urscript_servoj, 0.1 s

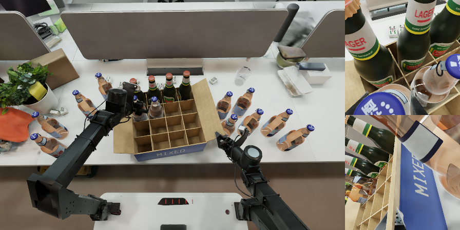R joints 7 57 13 29 -22 52, 305 -196 154, 84 49 -24, 9 -56 -82, 4. L joints -18 88 74 -25 -1 0, 433 168 216, 71 -23 -66, -31 -95 0, 40. Camera -8 2 896, 48 0 -87, 0 -100 0
servoj([0.1301, 0.9875, 0.2324, 0.5045, -0.3868, 0.9071]) # right
rq_move(244) # right
servoj([-0.3196, 1.5293, 1.2837, -0.4280, -0.0168, 0.0076]) # left
rq_move(139) # left

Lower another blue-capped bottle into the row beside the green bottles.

rq_move(255) # right
servoj([-0.3212, 1.5313, 1.2181, -0.3449, -0.0179, 0.0077]) # left
rq_move(255) # left
